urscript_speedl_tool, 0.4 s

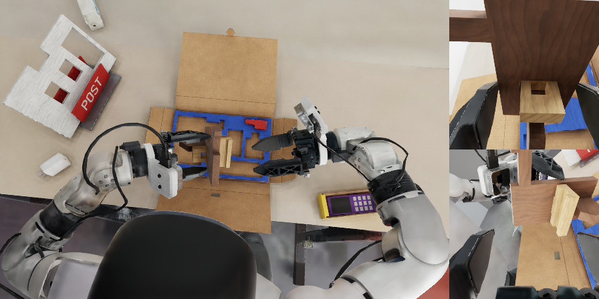R 61 539 149, -98 12 -14, -2 69 72, 74. L -38 569 166, 90 34 25, -7 70 -71, 64. Camera 684, 0 96 29, 100 0 0

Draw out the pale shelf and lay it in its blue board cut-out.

speedl(in_tool([0.000, 0.000, 0.000, 0.00, 0.00, 0.00]), a=5) # right
rq_move(18) # right
speedl(in_tool([0.011, -0.006, 0.000, 0.07, 0.01, 0.50]), a=5) # left
rq_move(184) # left
